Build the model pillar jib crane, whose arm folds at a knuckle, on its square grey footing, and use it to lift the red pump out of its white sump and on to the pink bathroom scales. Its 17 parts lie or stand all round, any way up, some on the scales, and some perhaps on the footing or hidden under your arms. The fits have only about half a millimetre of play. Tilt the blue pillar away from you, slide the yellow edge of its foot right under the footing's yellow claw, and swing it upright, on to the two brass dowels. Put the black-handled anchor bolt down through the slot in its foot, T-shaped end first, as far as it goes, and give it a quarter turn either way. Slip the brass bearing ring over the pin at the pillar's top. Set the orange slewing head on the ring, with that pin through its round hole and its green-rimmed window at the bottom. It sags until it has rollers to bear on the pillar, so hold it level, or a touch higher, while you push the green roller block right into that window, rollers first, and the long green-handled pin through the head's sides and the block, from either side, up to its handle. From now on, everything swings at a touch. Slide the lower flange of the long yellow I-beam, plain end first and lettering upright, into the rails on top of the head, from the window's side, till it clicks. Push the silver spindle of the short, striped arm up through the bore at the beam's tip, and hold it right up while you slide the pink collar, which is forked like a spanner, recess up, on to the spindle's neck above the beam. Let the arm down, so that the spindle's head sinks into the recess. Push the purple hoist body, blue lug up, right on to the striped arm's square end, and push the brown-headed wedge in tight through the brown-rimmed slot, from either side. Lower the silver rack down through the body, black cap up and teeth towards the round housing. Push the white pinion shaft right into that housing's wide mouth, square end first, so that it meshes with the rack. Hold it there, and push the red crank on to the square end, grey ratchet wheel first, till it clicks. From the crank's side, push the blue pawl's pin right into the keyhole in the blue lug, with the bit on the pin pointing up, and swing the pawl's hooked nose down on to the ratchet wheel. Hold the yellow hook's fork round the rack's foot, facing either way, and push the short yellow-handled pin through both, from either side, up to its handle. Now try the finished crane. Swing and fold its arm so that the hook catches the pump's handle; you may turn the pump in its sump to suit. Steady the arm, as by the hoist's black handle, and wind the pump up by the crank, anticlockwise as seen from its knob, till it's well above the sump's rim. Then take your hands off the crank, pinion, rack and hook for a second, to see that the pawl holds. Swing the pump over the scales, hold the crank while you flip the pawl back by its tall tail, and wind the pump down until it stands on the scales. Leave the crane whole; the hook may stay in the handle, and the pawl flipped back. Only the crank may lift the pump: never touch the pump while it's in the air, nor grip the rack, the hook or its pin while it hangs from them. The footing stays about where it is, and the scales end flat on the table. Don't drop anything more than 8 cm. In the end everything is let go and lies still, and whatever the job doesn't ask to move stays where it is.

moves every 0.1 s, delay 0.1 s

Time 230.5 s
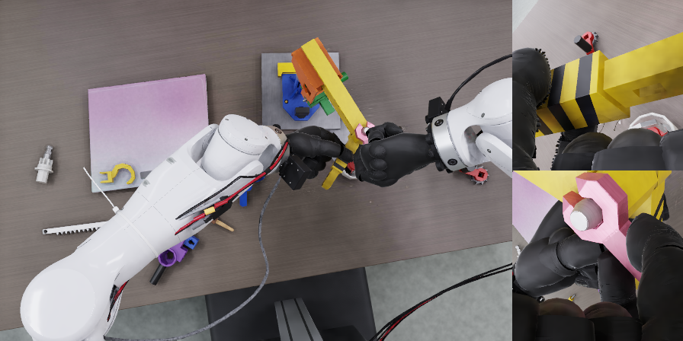C586 R547719272497600500598503519010e635657219 L541736271600497493503600500023e439679215

hold
R500500501501500499514
R500500500501500500509
hold
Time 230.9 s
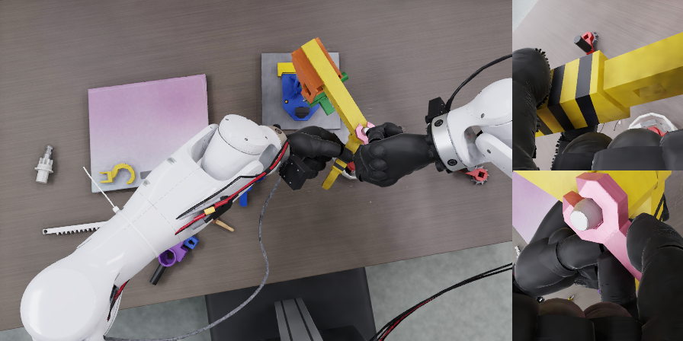C586 R547719272497600500598503520013e635657219 L541736271600497493503600500023e439679216

hold
hold
hold
R500500500499500500525
R500500500499500500525
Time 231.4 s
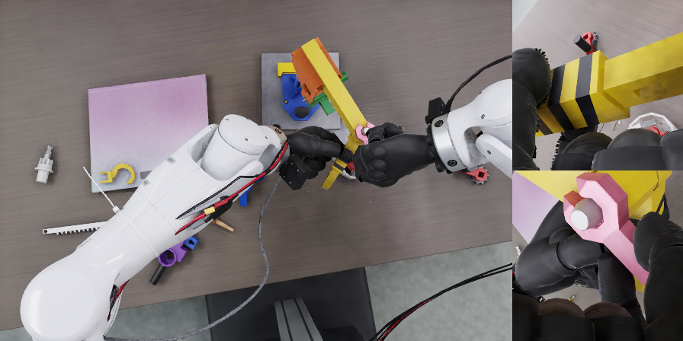C586 R547719272497600500598503520027e635657218 L541736271600497493503600500023e439679216

R500500500499500500512
hold
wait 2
L500500500499500500514
L500500500499500500508
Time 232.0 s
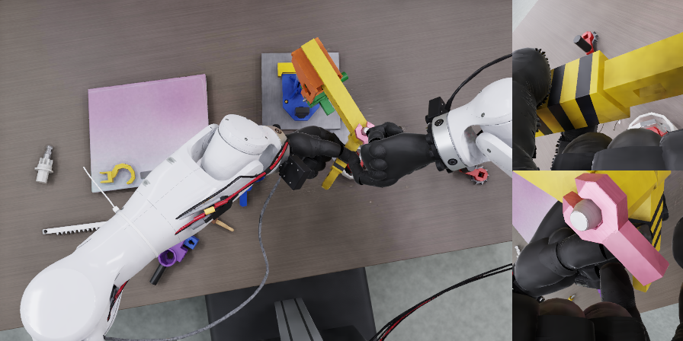C586 R547719272497600500598503520037e635657219 L541736271600497494503600499023e439679216

L500501500500500500505
hold
hold
hold
L501499499500500500512
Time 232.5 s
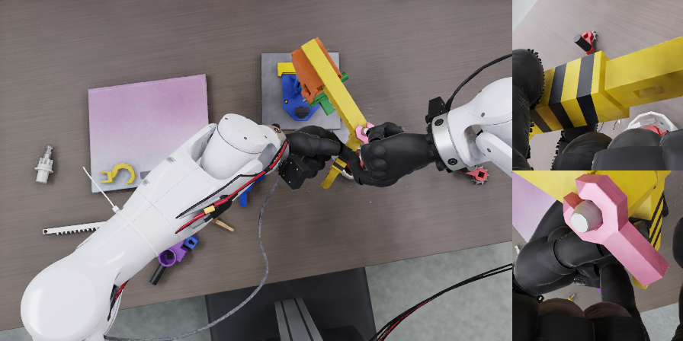C586 R547719272497600500598503520037e635657219 L541736272600497494503600499026e439679216

L502499500501500499512
L501499500500500499506
hold
hold
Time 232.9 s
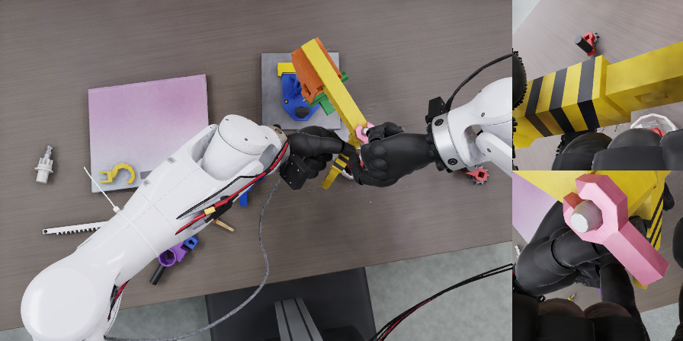C586 R547719272497600499598503520037e635657218 L541736271600497493503600500037e439679216

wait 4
R501490495 L490501506
R503479490 L479501511
R506479493500502504500 L468502516501499501500
R508486497498504508500 L465502516502499501500
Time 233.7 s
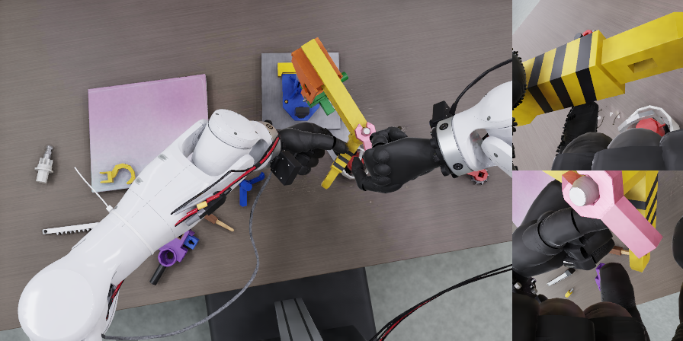C586 R548714269495600498598505519038e638657215 L535736275600496493504600499037e437678214

R511491498497505510500 L465502516502498501500
R510496499496506510500 L466505502505495503500
R510500500495506510500 L468508489508493504500
R510502501495506510500 L472508478508494504500
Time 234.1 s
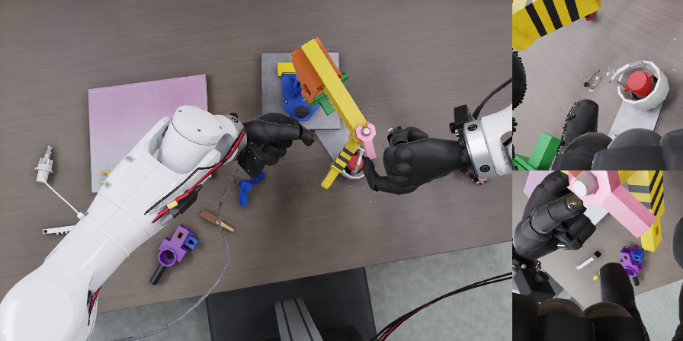C586 R551712269482598494597519512038e641658210 L522738278600500499501600505037e431677211

R507503501497504506500 L484505483505496502500
R506503501497504506505e504500494 L483506484505497502506
R506501501496506508505 L476509482507495504506
R510503502495507508500 L470512478507494505500
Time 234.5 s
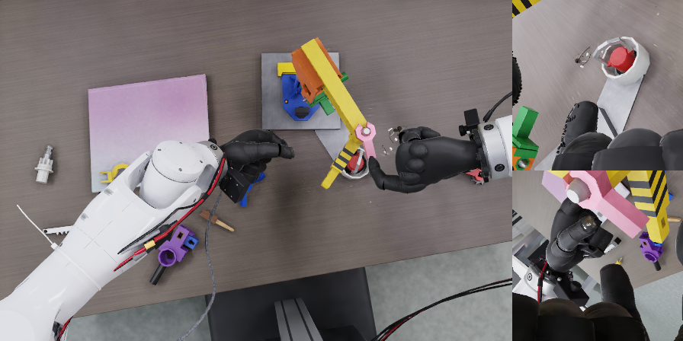C586 R554712269470595490595531504040e643660207 L513740272600504506495599515041e420677201

R507502501497504506500 L483507483504497503500
R506503500497505506500 L483508484504497503500
R506501500495507508500 L477509482506496504500
R508503499494507508500 L471513477505495505500
